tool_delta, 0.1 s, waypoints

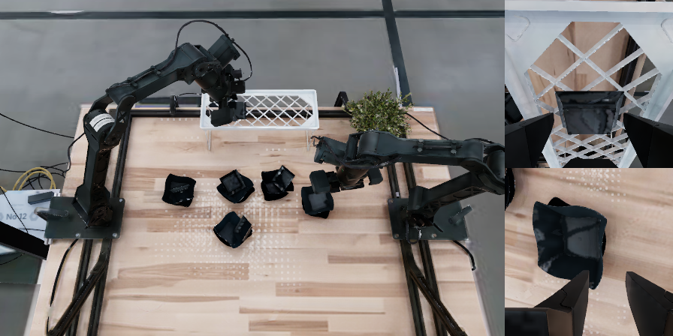R 238 936 359, -10 99 -2, 97 10 21, 26. L -53 887 593, 43 90 1, -1 0 100, 70. Camera 1049, 0 91 41, 100 0 0

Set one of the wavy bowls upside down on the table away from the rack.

R500501500500500500499 L500500501499499501501
